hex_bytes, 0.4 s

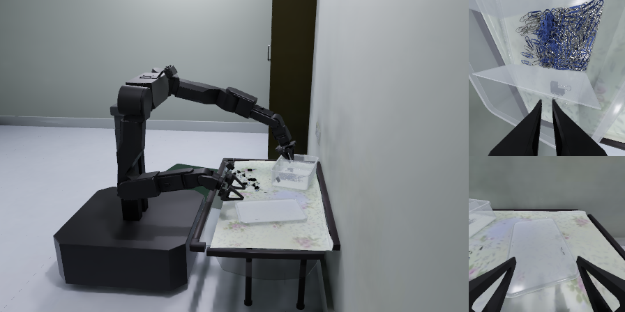R 31 723 1545, 92 37 -10, -10 -1 -99, 99. L 299 764 2025, 37 92 -12, -86 39 33, 17. Camera 828, 0 34 94, 100 0 0

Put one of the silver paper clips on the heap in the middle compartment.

80080080080080080002289090C5146D97E864BD46
